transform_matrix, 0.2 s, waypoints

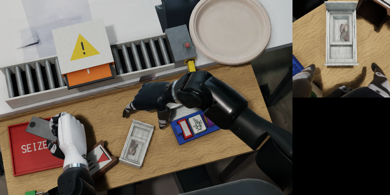R 427 30 -13, -37 21 -90, 47 88 1, 84, tips -21 62 178, -19 163 183, -23 86 125, -40 84 125, -57 84 117. L 435 253 16, 35 58 -74, 84 -55 -4, 44, tips 21 90 170, 22 156 175, 26 105 118, 46 107 114, 62 108 107. Camera 123 74 1121, 31 -5 -95, -17 -99 0
right matrix: -0.797 0.474 -0.373 0.427 0.426 0.880 0.208 0.030 0.427 0.007 -0.904 -0.013; gripper: 0.084; thumb: -0.021 0.062 0.178; index: -0.019 0.163 0.183; middle: -0.023 0.086 0.125; ring: -0.040 0.084 0.125; little: -0.057 0.084 0.117
left matrix: 0.426 0.836 0.346 0.435 0.602 -0.547 0.581 0.253 0.675 -0.039 -0.736 0.016; gripper: 0.044; thumb: 0.021 0.090 0.170; index: 0.022 0.156 0.175; middle: 0.026 0.105 0.118; ring: 0.046 0.107 0.114; little: 0.062 0.108 0.107

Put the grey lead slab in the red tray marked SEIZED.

right matrix: -0.794 0.482 -0.371 0.425 0.434 0.876 0.210 0.031 0.426 0.006 -0.905 -0.014; gripper: 0.082; index: -0.019 0.162 0.184
left matrix: 0.294 0.922 0.251 0.441 0.661 -0.386 0.643 0.263 0.690 -0.023 -0.723 0.006; gripper: 0.000
